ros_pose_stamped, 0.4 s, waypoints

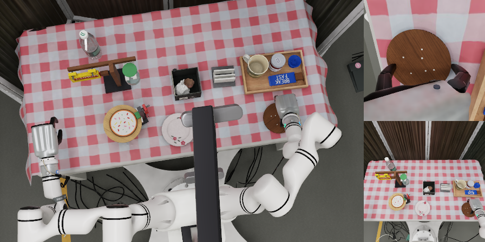R 319 -401 19, -20 0 -98, 98 -2 -20, 97, tips 4 45 130, 4 157 137, -8 89 82, -26 88 79, -46 93 78. L 352 437 215, 52 -25 -81, 85 9 52, 25, tips -3 71 131, -1 120 138, 9 85 83, 27 86 78, 45 93 75. Camera 37 37 1814, 17 -2 -99, -14 -99 0
right_pose: {position: {x: 0.3185, y: -0.4011, z: 0.0192}, orientation: {x: -0.710, y: -0.697, z: 0.069, w: 0.071}}
right_gripper: {position: 0.0969}
right_thumb: {thumb_x: 0.0040, thumb_y: 0.0447, thumb_z: 0.1295}
right_index: {index_x: 0.0041, index_y: 0.1568, index_z: 0.1369}
right_middle: {middle_x: -0.0081, middle_y: 0.0886, middle_z: 0.0820}
right_ring: {ring_x: -0.0263, ring_y: 0.0879, ring_z: 0.0789}
right_little: {little_x: -0.0456, little_y: 0.0930, little_z: 0.0777}
left_pose: {position: {x: 0.3523, y: 0.4365, z: 0.2154}, orientation: {x: 0.669, y: 0.678, z: 0.099, w: 0.288}}
left_gripper: {position: 0.0253}
left_thumb: {thumb_x: -0.0033, thumb_y: 0.0710, thumb_z: 0.1311}
left_index: {index_x: -0.0015, index_y: 0.1195, index_z: 0.1380}
left_middle: {middle_x: 0.0091, middle_y: 0.0852, middle_z: 0.0826}
left_ring: {ring_x: 0.0269, ring_y: 0.0863, ring_z: 0.0780}
left_little: {little_x: 0.0454, little_y: 0.0926, little_z: 0.0751}

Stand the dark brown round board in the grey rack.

right_pose: {position: {x: 0.2868, y: -0.4004, z: 0.0174}, orientation: {x: -0.710, y: -0.697, z: 0.073, w: 0.074}}
right_gripper: {position: 0.1020}
right_thumb: {thumb_x: 0.0039, thumb_y: 0.0449, thumb_z: 0.1296}
right_index: {index_x: 0.0041, index_y: 0.1571, index_z: 0.1369}
right_middle: {middle_x: -0.0081, middle_y: 0.0886, middle_z: 0.0821}
right_little: {little_x: -0.0456, little_y: 0.0930, little_z: 0.0778}
left_pose: {position: {x: 0.3523, y: 0.4365, z: 0.2153}, orientation: {x: 0.669, y: 0.678, z: 0.099, w: 0.289}}
left_gripper: {position: 0.0298}
left_thumb: {thumb_x: -0.0033, thumb_y: 0.0718, thumb_z: 0.1309}
left_index: {index_x: -0.0014, index_y: 0.1188, index_z: 0.1378}
